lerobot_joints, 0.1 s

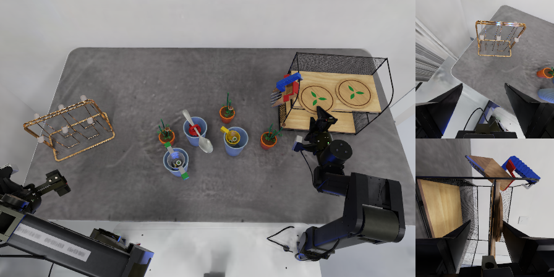R joints -12 93 24 67 -13 -91, 419 -355 145, 100 2 -9, 9 1 100, 60. L joints 69 50 69 -80 23 32, 132 439 251, 49 30 -82, 51 -86 0, 90. Camera -7 2 887, 41 1 -91, 1 -100 -1
{"right_j1.pos": -12.3, "right_j2.pos": 93.3, "right_j3.pos": 24.2, "right_j4.pos": 66.9, "right_j5.pos": -13.1, "right_j6.pos": -91.2, "right_grip.pos": 64, "left_j1.pos": 68.9, "left_j2.pos": 49.6, "left_j3.pos": 69.3, "left_j4.pos": -79.6, "left_j5.pos": 22.8, "left_j6.pos": 31.9, "left_grip.pos": 95}

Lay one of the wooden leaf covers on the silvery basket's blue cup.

{"right_j1.pos": -12.6, "right_j2.pos": 92.5, "right_j3.pos": 23.3, "right_j4.pos": 65.6, "right_j5.pos": -13.4, "right_j6.pos": -91.1, "right_grip.pos": 64, "left_j1.pos": 68.9, "left_j2.pos": 49.6, "left_j3.pos": 69.3, "left_j4.pos": -79.6, "left_j5.pos": 22.8, "left_j6.pos": 31.9, "left_grip.pos": 96}
